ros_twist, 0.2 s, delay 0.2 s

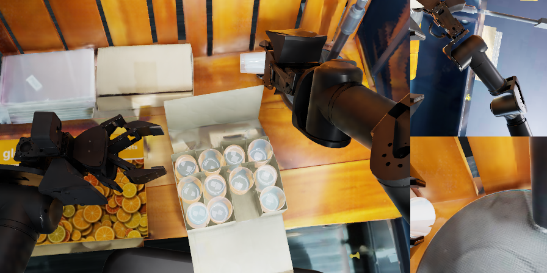R 613 -106 32, 56 29 -78, -81 2 -58, 59. L 359 99 208, 5 -99 13, -99 -3 14, 66. Camera 153 24 974, 29 0 -96, 0 -100 0

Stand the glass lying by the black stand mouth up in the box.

right_twist: {linear: {x: 0.001, y: -0.001, z: 0.001}, angular: {x: 0.00, y: 0.00, z: 0.00}}
right_gripper: {position: 0.056}
left_twist: {linear: {x: 0.000, y: 0.000, z: 0.000}, angular: {x: 0.00, y: 0.00, z: 0.00}}
left_gripper: {position: 0.066}
